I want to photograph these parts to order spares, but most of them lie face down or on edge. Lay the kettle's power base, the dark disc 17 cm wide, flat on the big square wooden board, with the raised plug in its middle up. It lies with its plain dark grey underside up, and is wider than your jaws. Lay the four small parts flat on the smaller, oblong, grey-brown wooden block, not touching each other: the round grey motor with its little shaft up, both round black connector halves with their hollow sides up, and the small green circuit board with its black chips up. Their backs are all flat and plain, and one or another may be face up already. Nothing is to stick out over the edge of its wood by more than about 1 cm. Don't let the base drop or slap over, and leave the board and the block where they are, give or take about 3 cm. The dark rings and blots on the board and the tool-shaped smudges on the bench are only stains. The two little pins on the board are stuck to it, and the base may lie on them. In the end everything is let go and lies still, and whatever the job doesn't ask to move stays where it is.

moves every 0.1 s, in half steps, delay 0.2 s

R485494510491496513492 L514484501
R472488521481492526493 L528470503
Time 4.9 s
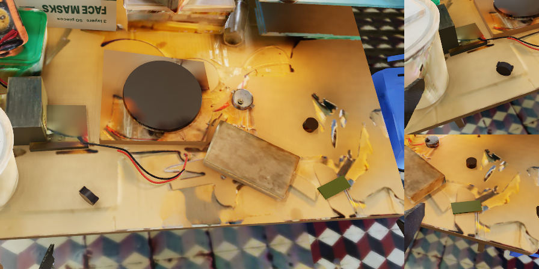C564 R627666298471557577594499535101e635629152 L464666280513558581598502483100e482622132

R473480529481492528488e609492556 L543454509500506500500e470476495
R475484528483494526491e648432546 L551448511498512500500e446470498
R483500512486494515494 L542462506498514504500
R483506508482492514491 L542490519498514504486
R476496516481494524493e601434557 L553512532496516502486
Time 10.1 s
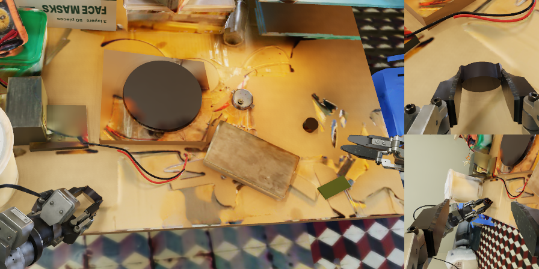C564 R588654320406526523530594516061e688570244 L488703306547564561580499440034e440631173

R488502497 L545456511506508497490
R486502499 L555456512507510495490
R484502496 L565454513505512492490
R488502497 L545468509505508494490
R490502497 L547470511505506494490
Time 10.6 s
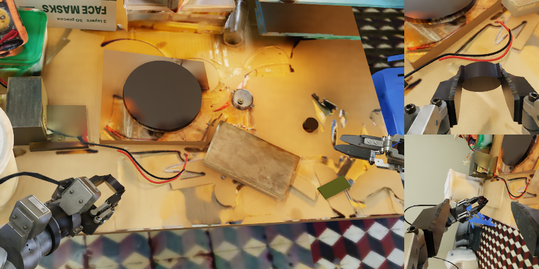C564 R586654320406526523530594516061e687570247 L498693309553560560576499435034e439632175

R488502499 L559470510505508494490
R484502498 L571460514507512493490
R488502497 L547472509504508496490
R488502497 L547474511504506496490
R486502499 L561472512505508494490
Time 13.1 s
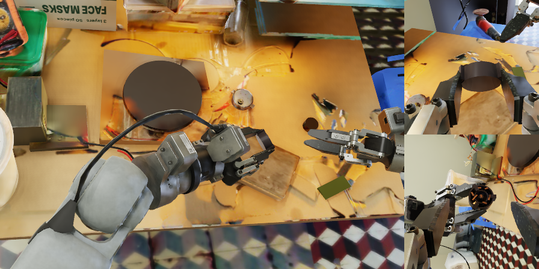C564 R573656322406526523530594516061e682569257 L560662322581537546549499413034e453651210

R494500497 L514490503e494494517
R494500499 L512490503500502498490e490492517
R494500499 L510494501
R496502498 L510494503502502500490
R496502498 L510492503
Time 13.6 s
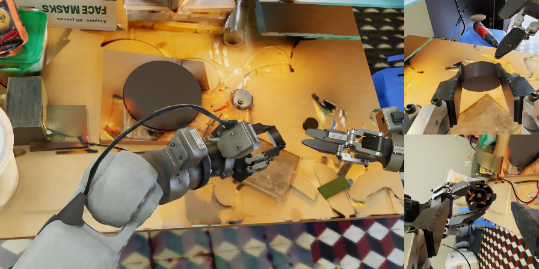C564 R572656322406526523530594516061e681568258 L564660323582535545548499412034e453651213

L508494503
L504498500
hold
hold
hold
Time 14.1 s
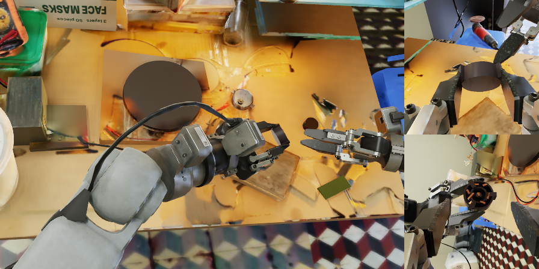C564 R572656321406526523530594516061e680569260 L565659323583535544547500412034e454651214

R477506506500500500493
R455514509500500500493
R451514507500498500493
R463514504
R481508504500500500460 Le489492507
R496504504500500500460 Le487490509
R504500502500500500460
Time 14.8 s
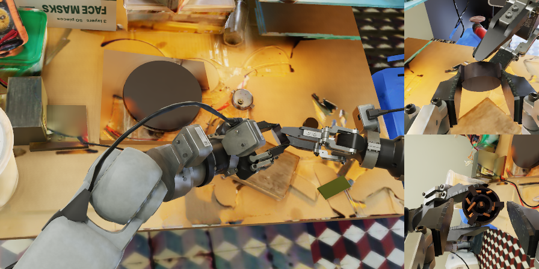C564 R563658323406526522530594516049e676569266 L565659323583535544547500412034e454651215

R502498502500500500466
R502498502500500500466 L498500502500502500521
R502500502500500500466 L498498502500502500521
L498498502500500500519
L500498500500500498506
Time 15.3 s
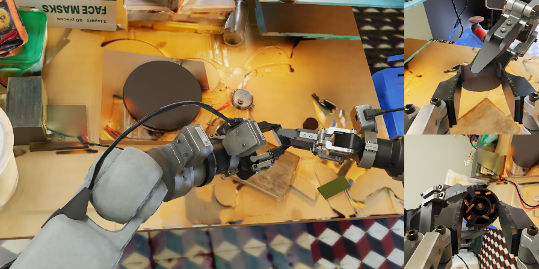C564 R562659323406526522530594516034e676570267 L565659323583535544547500412042e452650215

R516504504505500492490 L495496493493500493500e482488500
R532510505510498483490 L485494488487500489500e478484496
R529522515515498473490 L483496494481500486500
R514530520517498470490 L486496499476500481500
R502534520519498468490 L486498501474500479500
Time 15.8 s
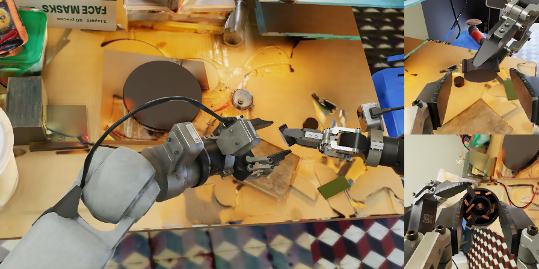C564 R567662325409535524540589522034e677568266 L564658321586532540546489412054e450648215

R498538518519498468490e489490513 L488496501474500477500
R494538515519496470490e486492517 L488498501474498477500
R492536515519496470490 L488498501474498479500e492494503
R491540513517496468490 L490498499474500479500e485488506
R491540511517498468490 L488502501474500481500
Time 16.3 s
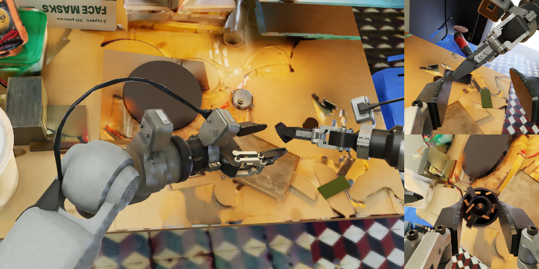C564 R568671331421553530561571535034e674564268 L562656320591524534541463417054e451649214

R493542509517498470490 L488500499474500479500
R493544507517496470490 L488496499474500477500e492492503
R493546505517496468490 L488498499472500477500e483486506
R492548501517496468490 L488504499474500481500
R492548497516496467490 L490502499474500481500
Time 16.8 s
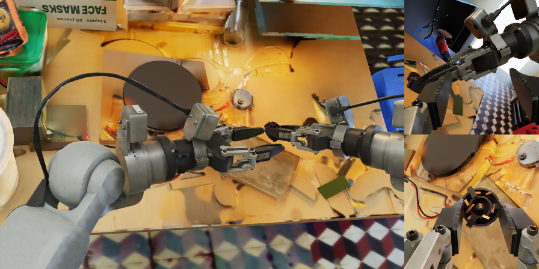C564 R568682337440569541579540547034e664561278 L559655319595512529529435430054e449647214

R494550497516496467490e447512545 L490500497474500479500e487490505
R494548497517496468490e443518544 L488498499474500477500e481484508
R492548497517498470490 L488506497474500479500
R491550493512496477490 L490502497474500479500
R493552491505496486490 L490500497474502479500e489490505
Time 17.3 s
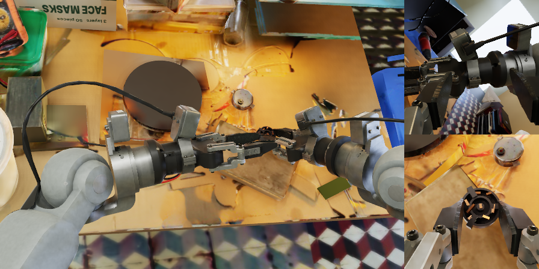C564 R568692339460576551585510552034e652562288 L557654318596501527516418445054e446645215

R500544496503500492490 L488498499474500477500e483484510
R502536500 L488504499474500481500
R500520498500500500515 L490504495474502479500
R500506500500500500515 L490502497474500479500
R498500500500500500513 L490502497472500477500e485486506
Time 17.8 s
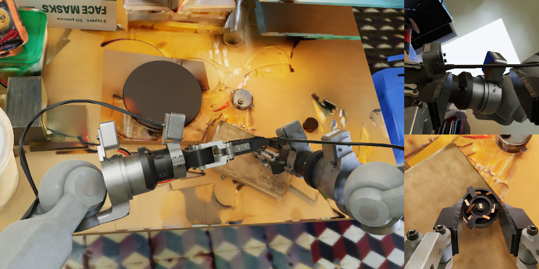C564 R567702338466577554585500553034e642568295 L554653317596489527499406466054e444644215

R498500500500500500505 L490500497474500477500e479478512
R502480496 L490508495474502481500
R509462493 L492504497474502481500
R526446497500494500500e550456465 L490504497474500481500
R542446498500486500500e565450453 L492502495476500479500e485484508
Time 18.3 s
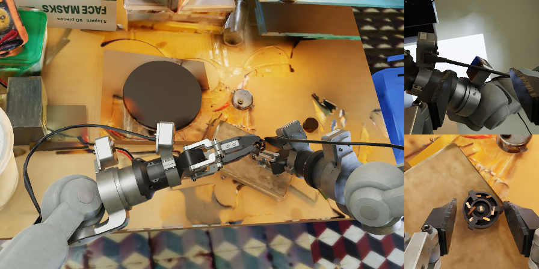C564 R567700337466577554585500553047e644566294 L551653316592477531479403489054e442642215

R538462504500492500500 L496502496485500486500e478476522
R545478509500492500507 L496508498487502491500
R555484510500488500507 L494500499483500486500
R576488522500490498505 L494502497483500486500
R573494528500490498506 L496502496483502486500e484480516
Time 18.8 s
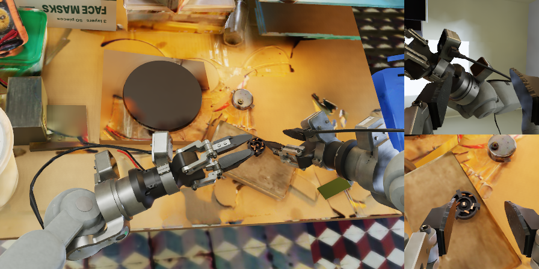C564 R575690337460577550579501562051e654558286 L549653316588469535465406506054e440639216

R575502530502488500505 L494500497482502484500e479474524
R575506530502490498500e537508470 L494504497483502488500
R575514532502490498500e533516475 L492504495483500488500
R567516533502488500500 L488502495485500488500
R565520529500490498500 L489502491485502488500e484478514
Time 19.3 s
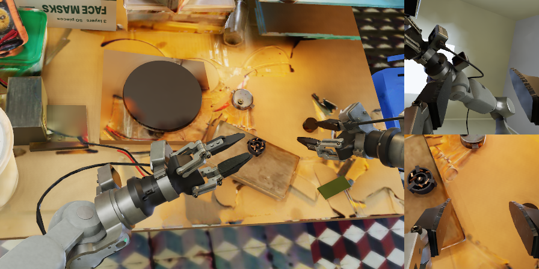C564 R592690343454577545571501570058e663556278 L548653315584464540454414520054e438637219

R548518519 L494500495491502493500e486478523
R530520517500496498500
R521526512
R521526514500496500500 L498496502
R515520512 L498496504e492482523
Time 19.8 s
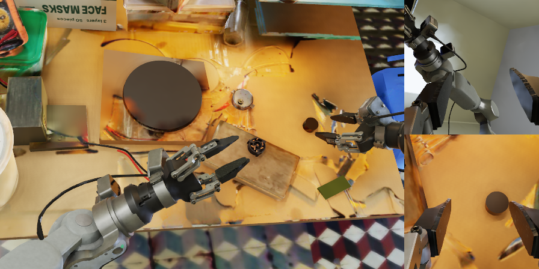C564 R603694348452577542566501575058e665559277 L546653314583463542449419528054e436634221

R513516509500496498500 L498498504e489478529
R507512507
R505510507e504514500
R508512505500498500500e504516500
R508512505 Le491480525
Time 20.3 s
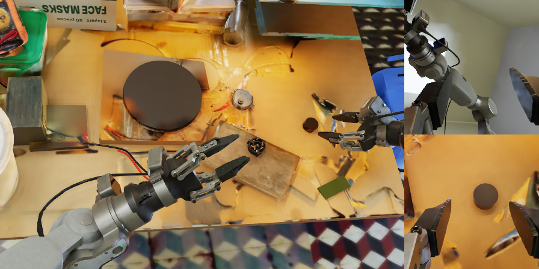C564 R606698351451577541564500577058e664563279 L546653314582462542449419528054e434631224

R509512507500498500500 Le491478529
R504506504
R502504502
hold
hold
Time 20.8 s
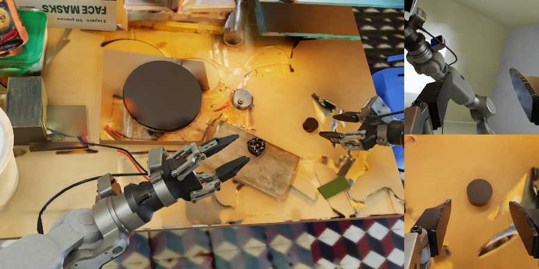C564 R607700352450577540563500578058e664565279 L546653314582462542449419528054e434629226

hold
hold
hold
hold
hold
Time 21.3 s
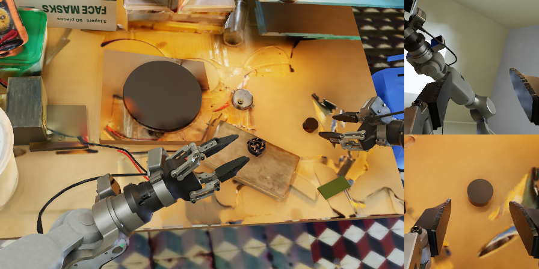C564 R607700352450577540563500578058e664565280 L546653314582462542449419528054e434629227

R489518509502500500496 L504500498
R478534518 L506500497498498500500
R476542520500500500492 L511500495496498498500
R480536520500500500494 L513502489
R486528515 L515502490496498498500e499494512
R489522511 L519500492e498492516
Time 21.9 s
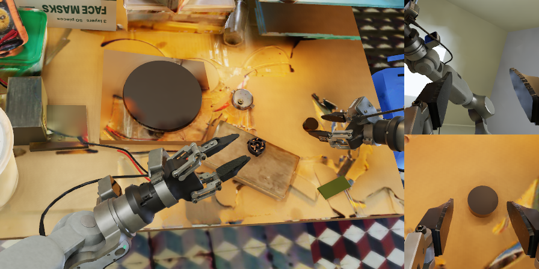C564 R603706355450577540562500578052e660570284 L546653314581462544448419528054e433629227

R495512508500500500460 L521498488496500498500
R500506504500500500460 L519496494
R502502502500502500460 L523496492494500497500
R500502500500502500469 L523498492494498497500
R500484496498500500469 L525496491494498497500
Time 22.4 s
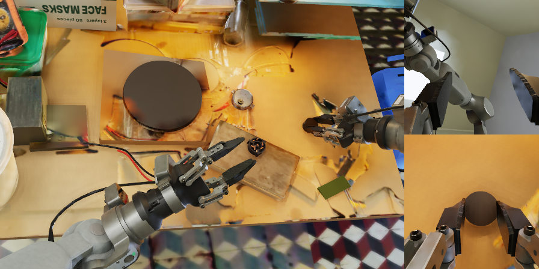C564 R601710357450577540562500578031e658573286 L549654314580463547446421529054e434628228

R499466494498500500469 L525496493494500497500
R491440489503498510490 L527494495494500497500
R486430480504494521490e549482457 L524494497494498497500
R494456481503496514490e540494466 L521496494
R488454485504498515490 L519496494496500498500
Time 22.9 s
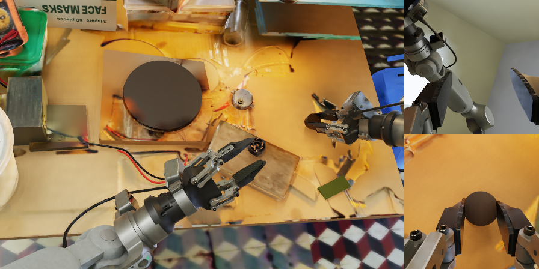C564 R599701354444573539560503580031e661569282 L554653314578465552445423531054e434629228

R474440475506494521490 L518496498
R479436472504494523490 L521494496496500498500
R477440467504494523490 L520494498494498495500
R472438465506492523490 L522492498494498495500
R472440463506492523490 L522492498
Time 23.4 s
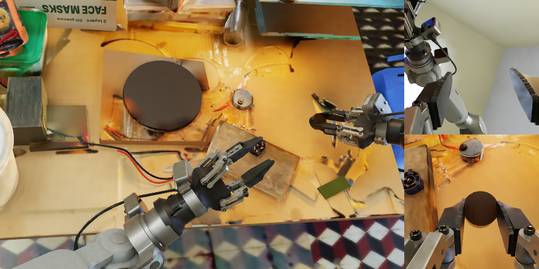C564 R595688348431561539555510583031e671568273 L557653314577465554443425532054e436631228

R472440465504494523490e535510457 L520490500496500498500e510518485
R470440465503494524490e535514455 L520490504494498497500e512522479
R468440464505494525490 L517486506494496495500
R468444460506494523490 L517486506496496496500
R468442460504492523490 L518488504496498498500
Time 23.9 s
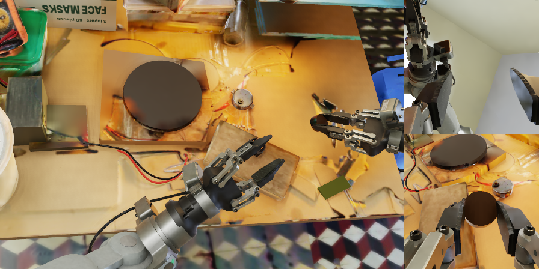C564 R588673339418544536547517587031e678570264 L561652315575467557441427535054e437634226

R468442462504492523490 L518488504496498498500
R467440468505494525490e519522468 L517486506496498498500e516524480
R466442464503494524490e519526468 L519486506496498496500e519528474
R469448467504494521490 L513486507496498496500
R478464480503496514490 L510490505
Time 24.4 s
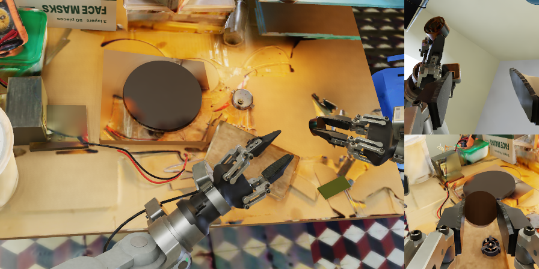C564 R580659330409525532537522590031e682573259 L564650317573468560439429536054e440637224

R483470488501498512490 L508490505498500498500e512518481
R483470490501496512490e507516489 L510490505e517522476
R483470490503496510490e507518487 L508488503
R488476495503498508490 L508488501
R490480495501498508490 L508490501500500498500
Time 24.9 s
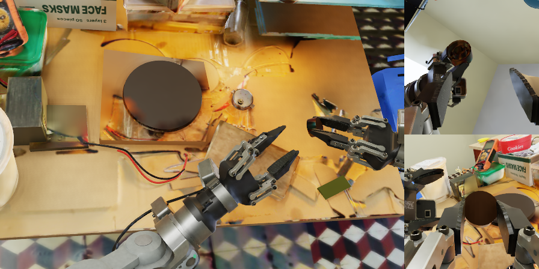C564 R575651326405514529531523592031e683576256 L565649319572469562439430537054e442641220

R490484495499500506490 L508492501e517520476
R492488495500500504490e505512490 L506492501e517522470
R492486495502498504490e505514488 L502492500
R494486497501498506490 L504492500
R494488497 L506492499500500498500
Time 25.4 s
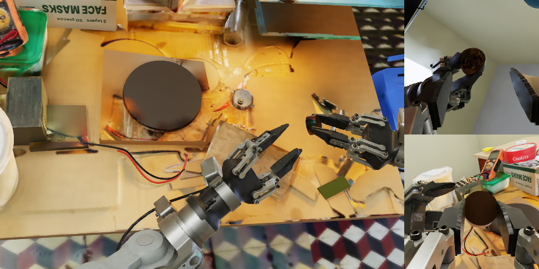C564 R572647325404509527529524593031e684577255 L566649319572469562438430537054e445644217

R496492500 L506492499e514516477
R498494500 L504494498e514516477
R500496500 L502492500
L502494500
L504494498
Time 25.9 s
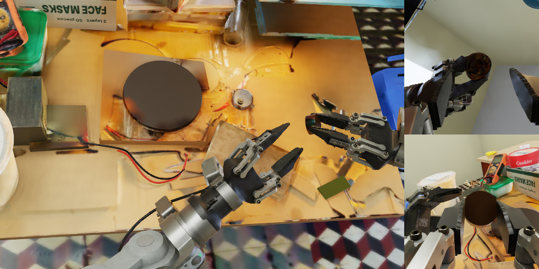C564 R572646325404508527528524593031e684578254 L566649319572469562438431537054e446645215

L504496498
L502496498
hold
hold
hold
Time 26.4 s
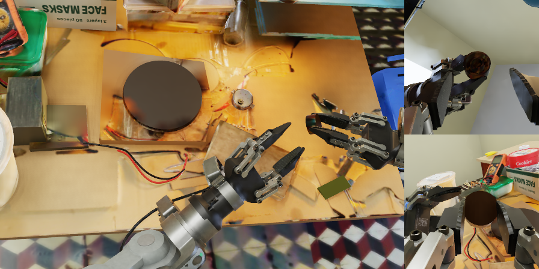C564 R572645325404508527528524593031e684578254 L567648319572468562438431537054e448646215

hold
L518494516
L537488530
L537482534500498500495e546532507
L527488529500498500495e543532494
L510496519498498500460
L501502510498498500460
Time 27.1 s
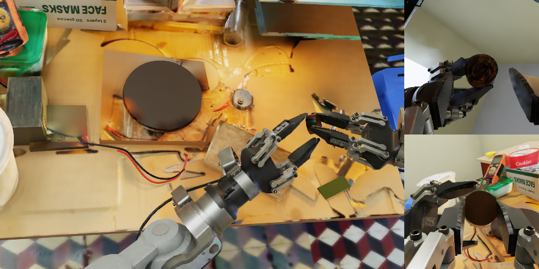C564 R572645325404508527528524593031e684578254 L574645323572468561438431537052e452650216

L496502504500498500460e514512481
L498500504500498500470e519514476
R500498500500500502521e503510494 L496500504500498500470
R500498500500500502521e503510494 L498502504500500500470
R500500500500500500518 L498504502
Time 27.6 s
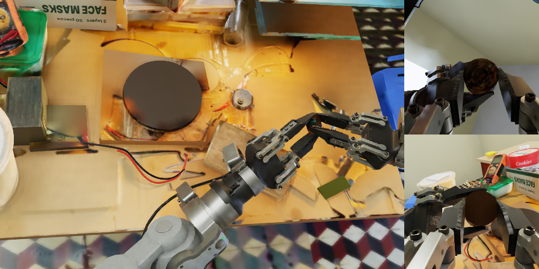C564 R572645325404508527528524593031e684578254 L575645325572468562438431537031e457653213

R500502500500500500507 L500504500e521514474
R510500499 L491510493505502509490e509508469
R519500496 L479514490508502515490
R527504495 L477522490515506526490
R529506493 L481522490521508530490
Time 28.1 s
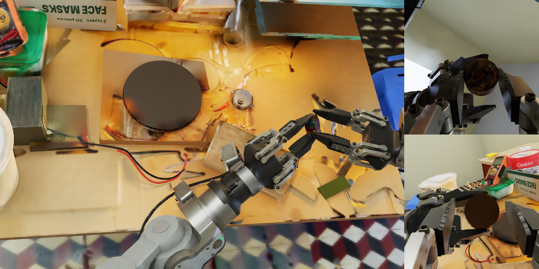C564 R573645324404507527527524593051e685579252 L573647324574471561442427535031e457653211

R535514492499504494500 L484522496521508532490
R537520492495508489500 L484528500521508534490
R535520492493512487500 L488528501521510534490
R529522491495512487500 L490530501521510534490
R527524489495512487509 L490532501521510534490
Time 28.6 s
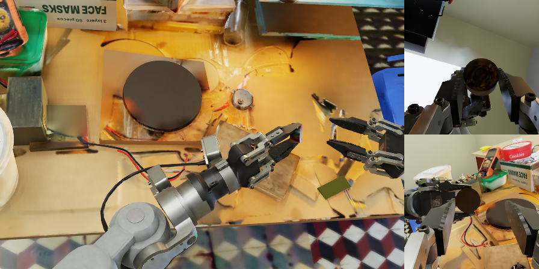C564 R582649322406514531534525591051e688579244 L569652323584483551467408523031e449647214

R527526489493510487509 L490532501521508534490
R525526489493510487511 L490532501521508534490
R525526493495512487507 L492532501521508532490
R525528491495512487509 L492530503521510532490
R525528491493512487507 L492532503519510534490e479472530
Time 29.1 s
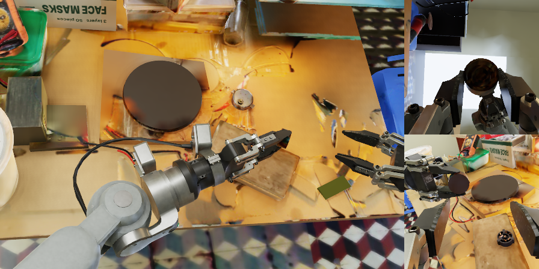C564 R589656320412527540546524585062e691579232 L567659323590499543496400506031e443642219

R525528491494512485510 L491532505519508534490e479470530
R523528490496510485507 L494532503521508534490
R523528492495510487510 L496532502521510534490
R523530494495512487507 L494530503521508534490
R523530494496512485510 L494528503521508534490
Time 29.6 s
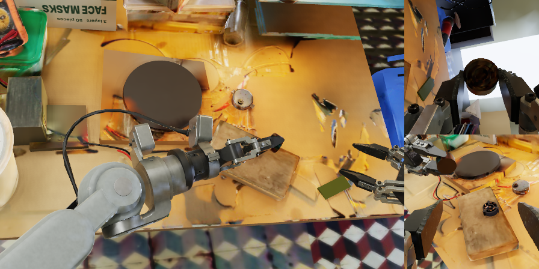C564 R595664318420539546557523579074e693579223 L565667323591517538522403489031e439637225

R521532490494512485507 L496528504521508532490
R521532492493512487509 L496528504521508532490
R521532490493510487506 L494530503521508534490e491478525
R523534490494510485510 L494530503521508534490e493478527
R523534492494512485507 L495530506521510534490
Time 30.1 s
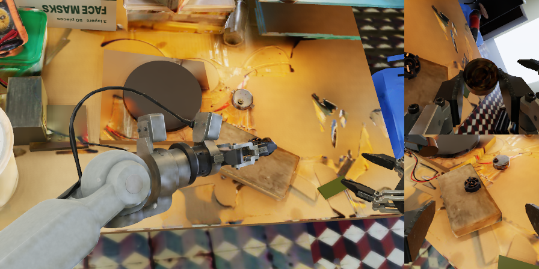C564 R602673317431551552568519571086e693580217 L564674324586536536547417470031e438633229

R521534492495512487510 L498530504521510532490
R519536490493510487507 L498528504521508532490
R521540488492510485500 L500528502521508532490
R519536492494510485500 L502526502521508532490
R515538492494510485500 L502526502521508532490e507488531
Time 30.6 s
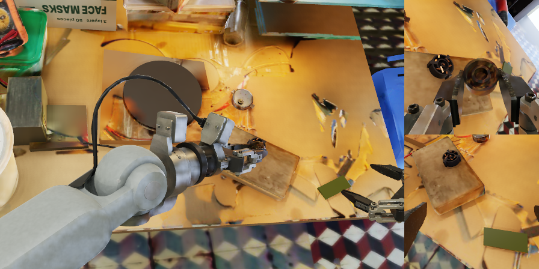C564 R609683316446563556578513562099e693580216 L562683325575554539566444451031e437629236

R515540492494510485500 L504526500521510532490e506486535
R515538492493510487500 L502526502522510535490
R515540492493510487500 L502526502522508535490
R515542494494510485500 L504526500521508532490
R513542493494510485500 L504526500521510532490
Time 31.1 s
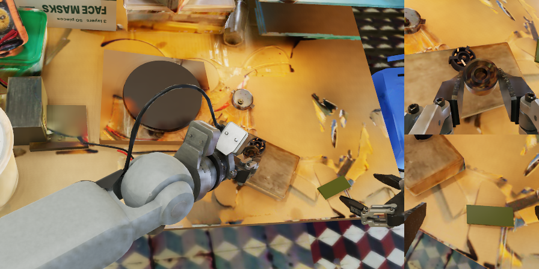C564 R613691315458571557584506554099e693579221 L561690326561565545574472439031e438626242

R507540495495508491500 L504526502516506524490e515490534
R500536498496504496500 L504524502510504515490e511488531
R504534500 L500522504509502513490
R506524501 L497516508507500511490
R506514499 L501514506
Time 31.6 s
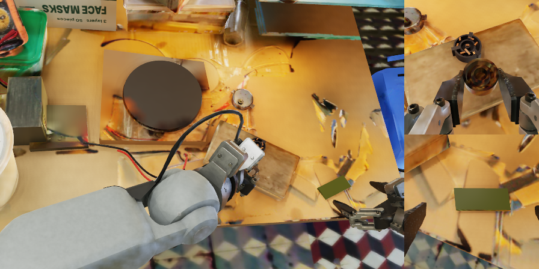C564 R615700315468576557588501548099e691579231 L561697325550571550573496432031e442625248

R504504500 L499514506e503490514
L499514506e502486516
L499512506
L499510508
L499510508
